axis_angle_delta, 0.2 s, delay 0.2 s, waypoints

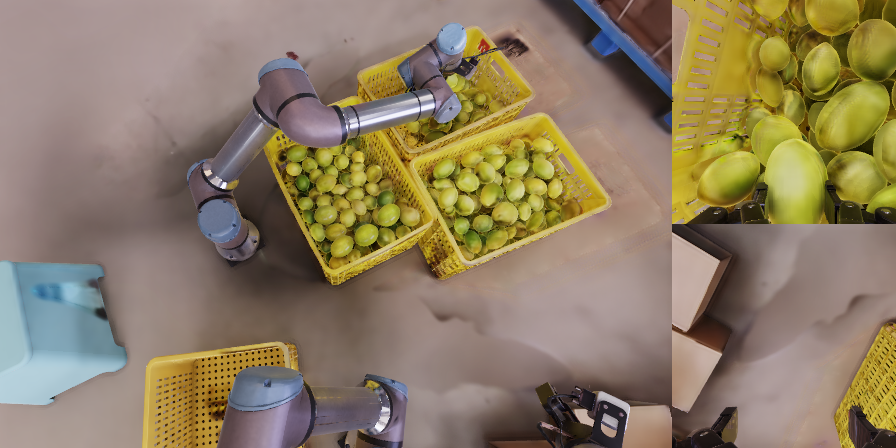R 376 -440 429, 48 2 -87, 0 100 2, 88. L 912 414 193, 44 18 -88, -85 -23 -47, 46. Camera 89 -85 1158, 19 27 -95, 82 -57 0

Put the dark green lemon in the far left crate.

right gripper: 8.8
left position: -3.1 -1.6 5.3; rotation: 0.04 0.56 -0.82 0.3; gripper: 6.3
